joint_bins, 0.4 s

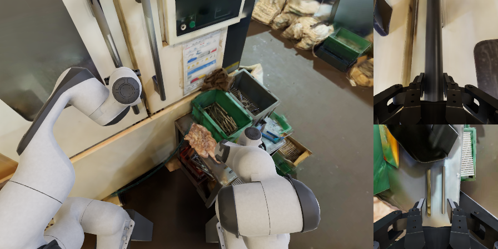R joints -38 -21 41 -170 24 156 -11, 330 -343 113, 6 -6 -100, -82 -58 -1, 34. L joints -9 -37 -10 -133 41 134 73, 493 217 576, 76 33 -56, -41 91 0, 27. Camera -84 -48 1138, 53 0 -85, 2 -100 1

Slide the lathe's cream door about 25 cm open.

128 128 128 128 128 128 128 102 123 97 149 107 128 125 147 0
